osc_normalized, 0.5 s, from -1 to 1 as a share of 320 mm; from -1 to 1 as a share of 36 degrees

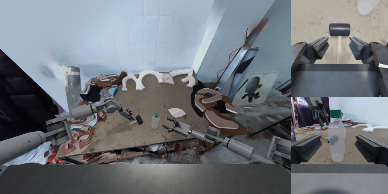R 531 -181 175, 54 82 -21, 84 -55 1, 73. L 603 128 142, 19 -36 -91, -89 -45 -1, 48. Base. Camera 106 2 950, 69 -1 -73, 0 -100 0

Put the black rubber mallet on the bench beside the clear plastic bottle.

done
